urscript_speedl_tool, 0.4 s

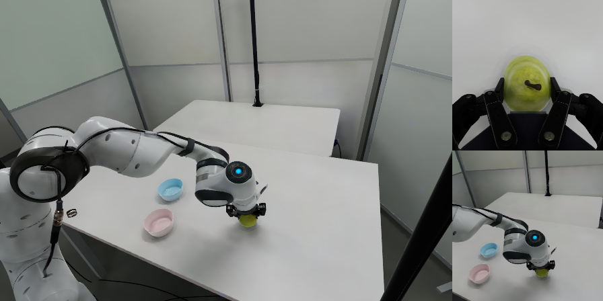R -9 724 625, 3 93 36, 100 0 -7, 65. Camera 755, -7 55 83, 99 13 0

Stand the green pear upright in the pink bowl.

speedl(in_tool([0.049, -0.043, -0.132, 0.16, 0.00, -0.41]), a=5)
rq_move(184)
